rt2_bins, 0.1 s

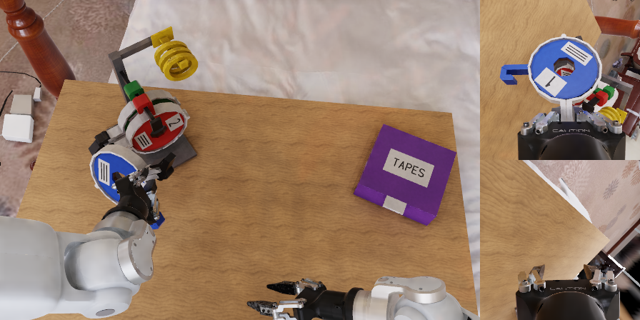R 350 -49 197, 10 84 -53, -66 45 60, 69. L 504 184 314, 78 11 -62, 48 52 70, 20. Camera 154 -41 1076, 47 8 -88, 16 -99 0

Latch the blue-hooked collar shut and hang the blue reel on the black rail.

0 128 128 128 128 128 128 79 131 127 126 108 124 143 255
